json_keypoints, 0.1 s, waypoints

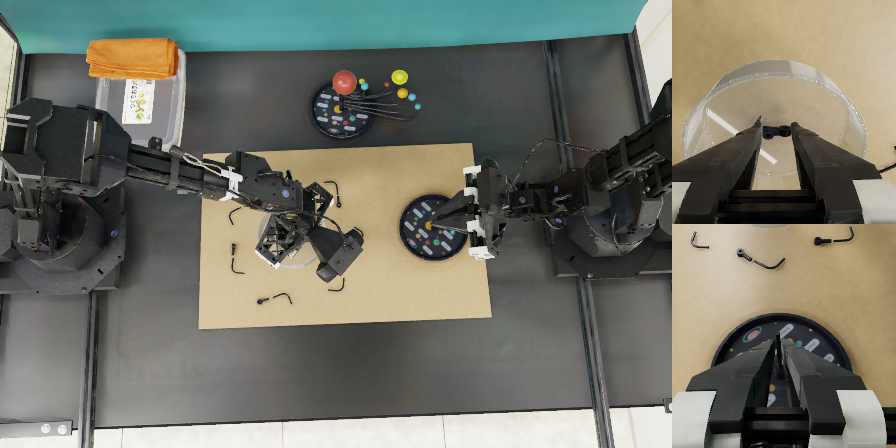R 6 -178 53, 2 86 -51, 100 -3 -1, 1. L -10 68 23, 0 3 -100, -75 66 2, 20. Camera -303 -6 1066, 29 0 -96, -3 -100 -1
{"right": {"points": [4.2, -281.2, 114.2, -4.0, -177.5, 53.4, 16.7, -178.1, 53.2]}, "left": {"points": [-9.1, 64.6, 143.1, -24.5, 81.0, 23.6, 5.2, 55.0, 22.7]}}

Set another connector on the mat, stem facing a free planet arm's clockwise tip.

{"right": {"points": [3.9, -281.6, 114.2, -3.5, -177.9, 53.5, 16.4, -178.5, 53.3]}, "left": {"points": [-36.6, 55.7, 179.2, -44.9, 66.7, 58.8, -24.9, 40.9, 59.5]}}
